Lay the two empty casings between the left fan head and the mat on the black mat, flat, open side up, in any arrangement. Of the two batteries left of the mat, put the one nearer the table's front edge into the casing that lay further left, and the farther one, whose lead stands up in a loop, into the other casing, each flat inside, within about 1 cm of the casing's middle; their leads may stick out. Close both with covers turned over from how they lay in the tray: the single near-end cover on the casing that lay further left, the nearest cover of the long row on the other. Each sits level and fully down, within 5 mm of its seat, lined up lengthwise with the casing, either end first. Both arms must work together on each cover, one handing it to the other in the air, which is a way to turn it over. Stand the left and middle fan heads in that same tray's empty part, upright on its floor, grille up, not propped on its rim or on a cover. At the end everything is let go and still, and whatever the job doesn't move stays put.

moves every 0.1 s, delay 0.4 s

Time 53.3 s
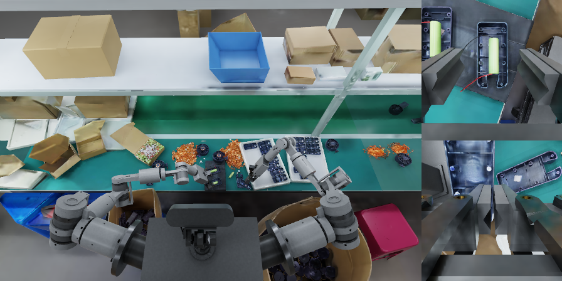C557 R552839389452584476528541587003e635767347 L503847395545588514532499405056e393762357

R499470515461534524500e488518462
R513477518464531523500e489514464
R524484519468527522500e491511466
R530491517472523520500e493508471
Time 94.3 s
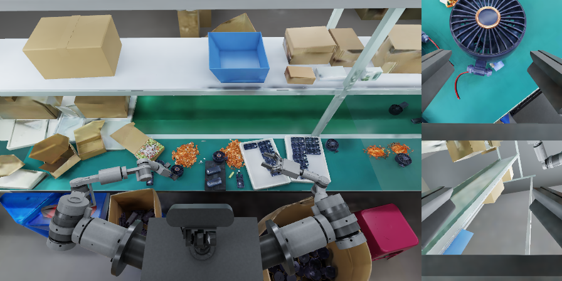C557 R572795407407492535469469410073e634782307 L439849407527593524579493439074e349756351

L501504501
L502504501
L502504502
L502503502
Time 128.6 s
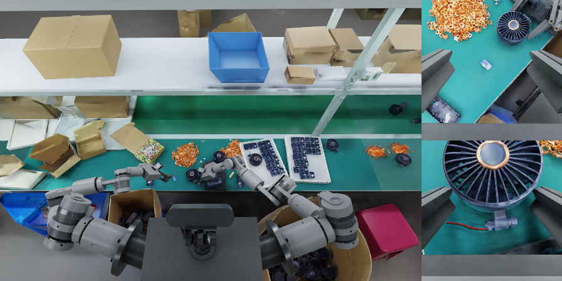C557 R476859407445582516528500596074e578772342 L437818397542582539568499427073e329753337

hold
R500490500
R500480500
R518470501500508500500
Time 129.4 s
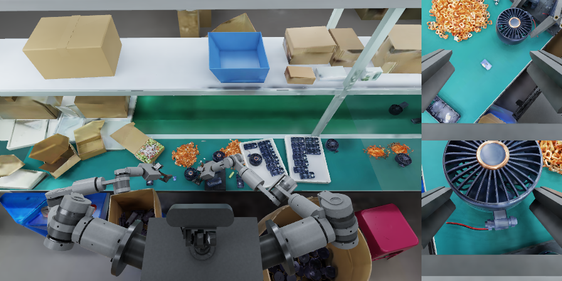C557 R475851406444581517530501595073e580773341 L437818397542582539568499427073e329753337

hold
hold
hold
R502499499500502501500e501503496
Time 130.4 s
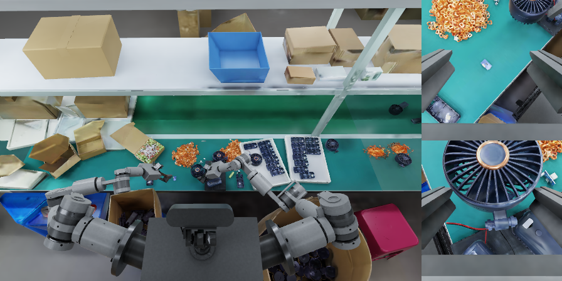C557 R486843406446580525546503589073e591779333 L437818397542582539568499427073e329753337

R629504501499530496500e529507438
R634503494499529494500e528502441
R623499488500525493500e524498450
R599497485501519493500e518496461
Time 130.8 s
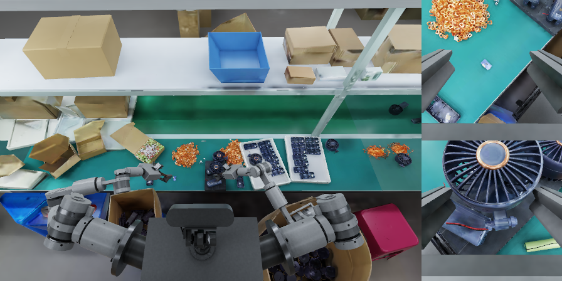C557 R519842408453578540574511566073e602786312 L437818397542582539568499427073e329753337

R560498489500511495500e510497477
R522499495500504498500e504499492
R503500499
hold
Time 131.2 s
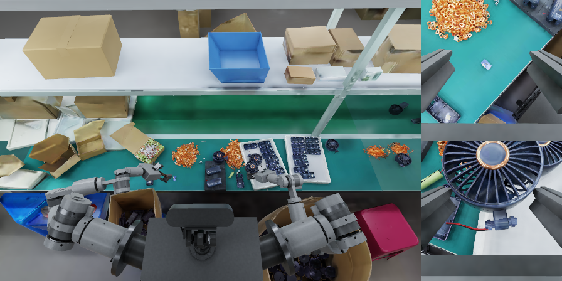C557 R573842407479582554595503532073e612788290 L437818397542582539568499427073e329753337

hold
hold
R500506499
R500512498500499500500
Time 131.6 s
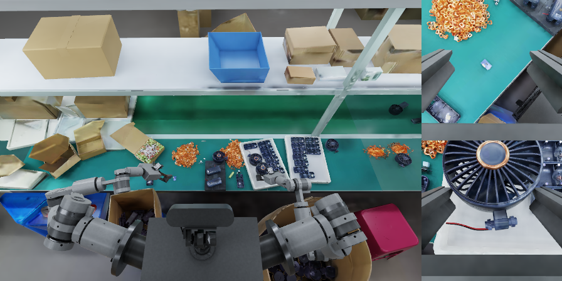C557 R584842405486582555597500525073e615787285 L437818397542582539568499427073e329753337

R501513498
R501513498500499500500
R500513498500498500500
R500511499
R501509500
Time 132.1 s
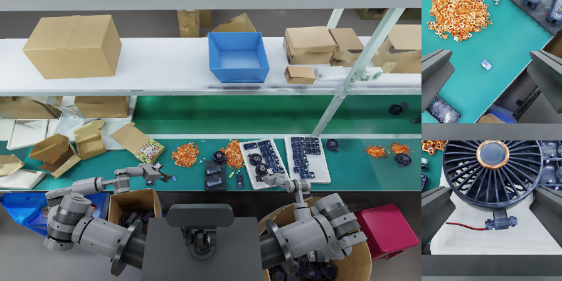C557 R584845404485582556597500526073e615787284 L437818397542582539568499427073e329753337

R500508500
R500506500
R500505500
R500504500
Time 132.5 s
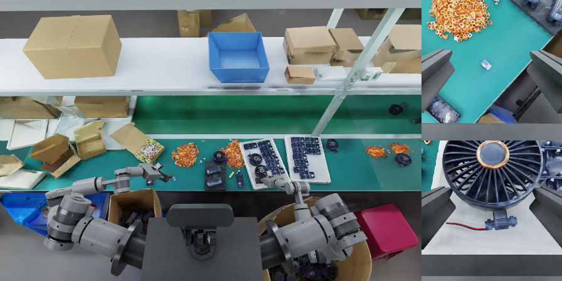C557 R583850404484582555596501527073e616787282 L437818397542582539568499427073e329753337

R500503499
R500501500500499500514
hold
hold
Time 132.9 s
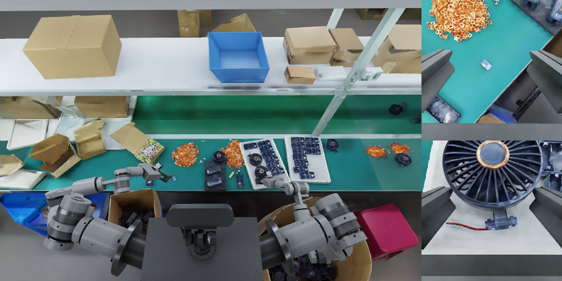C557 R584852404484582555596500527073e616786282 L437818397542582539568499427073e329753337

hold
hold
R500502498
R501504496
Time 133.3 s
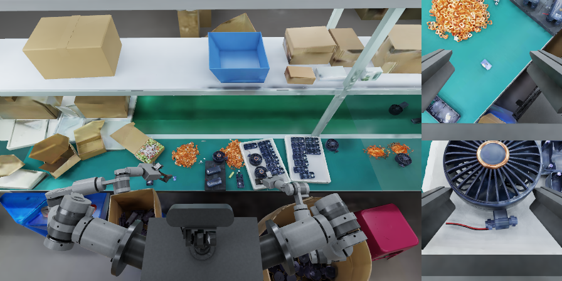C557 R583853404483582555596501528074e617786282 L437818397542582539568499427073e329753337

R501504497
R500501497
R501499496
R501499496
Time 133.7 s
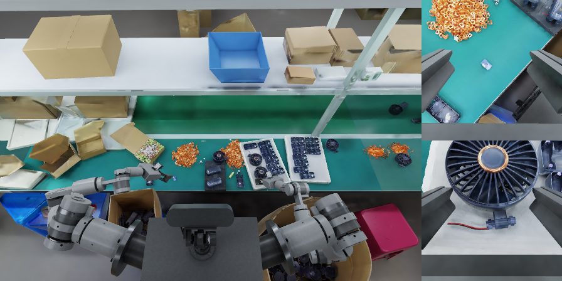C557 R584853403484582555596500528074e617786282 L437818397542582539568499427073e329753337

R502492494
R503485491
R502490494
R501498499
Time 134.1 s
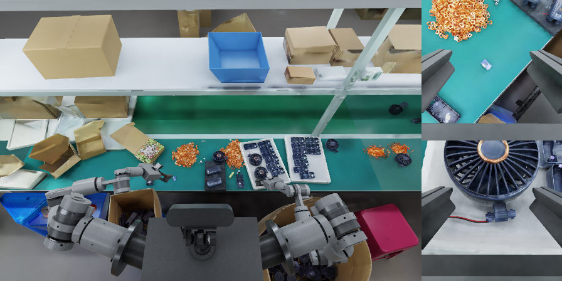C557 R584854402484582555596500528074e617786280 L437818397542582539568499427073e329753337

hold
hold
R500485500
R500470500
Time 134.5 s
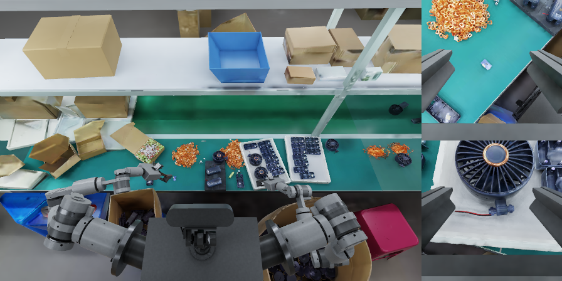C557 R584850400483582555596500529074e618786278 L437818397542582539568499427073e329753337

R502458500493500498500
R505451498485500496500
R506447501484500495500
R506447501485500495500
R503468503492500497500
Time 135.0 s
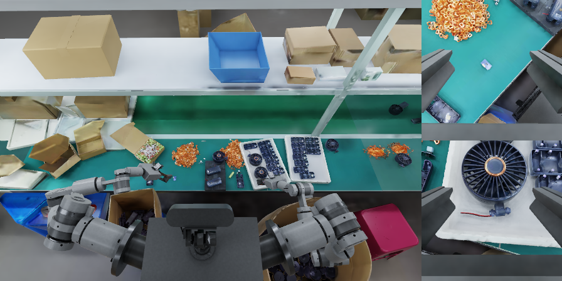C557 R584842398484584552596501529074e618786283 L437818397542582539568499427073e329753337

R500490503
R500500500
hold
hold
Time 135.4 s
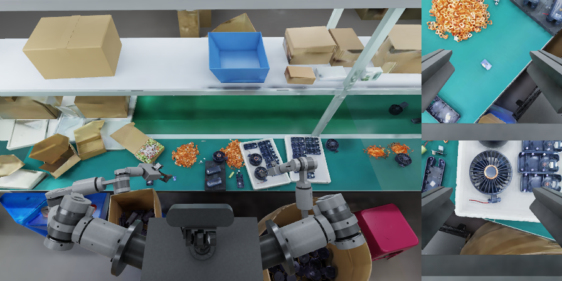C557 R587821398490594533596500529074e615786312 L437818397542582539568499427073e329753337

hold
hold
hold
hold
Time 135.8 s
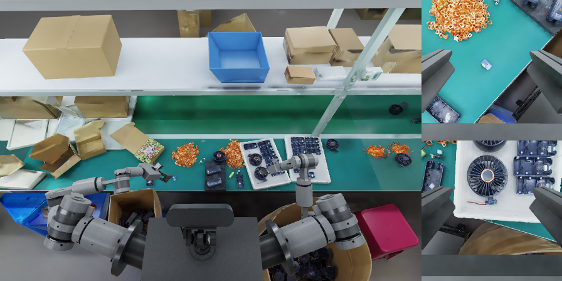C557 R588820399490594533596500528074e615785316 L437818397542582539568499427073e329753337

hold
hold
hold
hold
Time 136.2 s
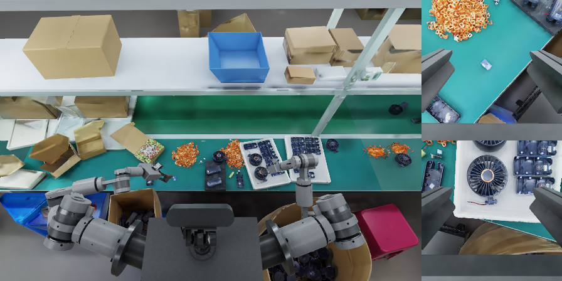C557 R588820399490594533596500528074e615785316 L437818397542582539568499427073e329753337

hold
hold
hold
hold
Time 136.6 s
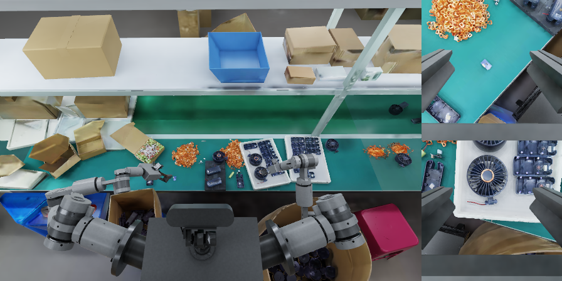C557 R588820399490594533596500528074e615785316 L437818397542582539568499427073e329753337

done
